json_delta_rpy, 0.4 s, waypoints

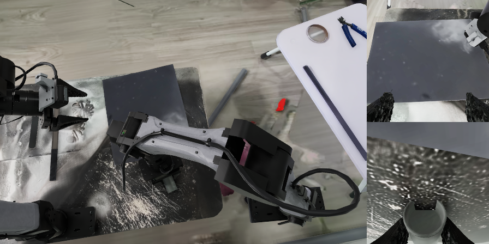R 93 15 15, -42 -17 -89, 34 -94 2, 32. L 279 217 123, 6 -85 -53, -100 -8 1, 67. Camera 55 2 727, 27 -6 -96, -7 -100 4

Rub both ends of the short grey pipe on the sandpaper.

{"right": {"position": {"x": 0.7, "y": -0.5, "z": 30.2}, "rotation": {"roll": 1.8, "pitch": -5.0, "yaw": 0.3}, "grip": 0.60}, "left": {"position": {"x": 0.0, "y": 0.0, "z": -0.1}, "rotation": {"roll": -0.1, "pitch": 0.0, "yaw": 0.0}, "grip": 0.72}}
